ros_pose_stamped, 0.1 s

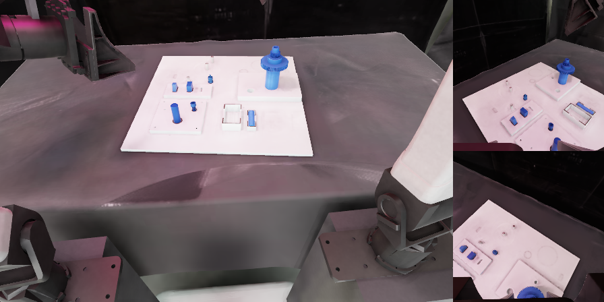R 421 -143 218, 64 29 -71, 45 -89 4, 40. L 330 157 156, 59 -75 -29, -78 -62 2, 73. Camera -137 -2 393, 68 -5 -73, -10 -99 -3
right_pose: {position: {x: 0.4211, y: -0.1430, z: 0.2179}, orientation: {x: -0.898, y: -0.224, z: -0.372, w: 0.070}}
right_gripper: {position: 0.0401}
left_pose: {position: {x: 0.3299, y: 0.1565, z: 0.1559}, orientation: {x: 0.725, y: -0.343, z: 0.536, w: 0.265}}
left_gripper: {position: 0.0732}

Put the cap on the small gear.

right_pose: {position: {x: 0.4204, y: -0.1062, z: 0.1973}, orientation: {x: -0.914, y: -0.221, z: -0.332, w: 0.071}}
right_gripper: {position: 0.0392}
left_pose: {position: {x: 0.3299, y: 0.1565, z: 0.1559}, orientation: {x: 0.724, y: -0.343, z: 0.536, w: 0.265}}
left_gripper: {position: 0.0740}
